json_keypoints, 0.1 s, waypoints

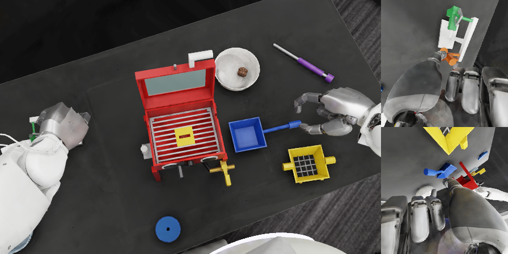R 411 -315 87, 17 59 -79, -97 23 -3, 29, tips -52 -75 198, -46 -110 197, -24 -75 100, -4 -78 94, 14 -85 84. L 584 222 114, 44 26 -86, 69 -71 14, 31, tips -47 77 198, -46 117 198, -22 76 100, -2 78 94, 15 87 84. Camera 225 53 964, 29 -11 -95, -37 -93 0
{"right": {"points": [391.2, -386.7, 181.7, 435.0, -321.1, 88.0, 387.2, -309.6, 86.6], "thumb": [-51.8, -75.4, 198.1], "index": [-46.2, -109.6, 197.4], "middle": [-24.3, -75.5, 99.8], "ring": [-4.3, -78.0, 93.6], "little": [14.4, -85.2, 84.1]}, "left": {"points": [531.0, 190.9, 217.3, 601.6, 203.5, 117.8, 566.2, 239.9, 110.4], "thumb": [-47.2, 76.8, 197.6], "index": [-46.2, 116.9, 197.7], "middle": [-22.2, 76.1, 99.9], "ring": [-2.3, 78.2, 93.9], "little": [14.7, 87.2, 84.1]}}

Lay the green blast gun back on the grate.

{"right": {"points": [391.8, -386.6, 181.6, 435.4, -320.8, 87.8, 386.2, -309.4, 86.5], "thumb": [-51.9, -75.5, 198.1], "index": [-45.9, -109.0, 197.2], "little": [14.3, -85.3, 84.0]}, "left": {"points": [530.9, 190.3, 263.5, 602.5, 202.0, 164.2, 565.1, 240.3, 156.4], "thumb": [-46.9, 77.3, 197.4], "index": [-46.0, 116.5, 197.5]}}
